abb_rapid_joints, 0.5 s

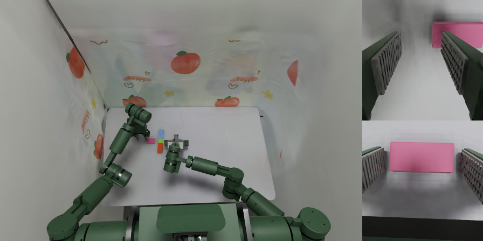R joints 151 -126 11 37 29 -81 -103, 498 35 16, 43 -2 -90, -5 -100 0, 73. L joints -134 -106 117 -64 -11 113 -31, 514 248 46, -7 0 -100, -4 -100 0, 40. Camera 41 21 1271, 43 -1 -90, -3 -100 0
T_ROB_R: MoveAbsJ [150.6,-125.8,10.5,37.1,29.2,-81.0,-102.7], vmax, fine, tool0;
T_ROB_R: g_MoveTo 72.8;
T_ROB_L: MoveAbsJ [-134.3,-105.5,117.4,-64.0,-11.5,112.7,-31.1], vmax, fine, tool0;
T_ROB_L: g_MoveTo 40.3;

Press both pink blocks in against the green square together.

T_ROB_R: MoveAbsJ [151.9,-122.8,15.4,45.1,30.8,-85.8,-103.7], vmax, fine, tool0;
T_ROB_R: g_MoveTo 74.9;
T_ROB_L: g_MoveTo 42.7;
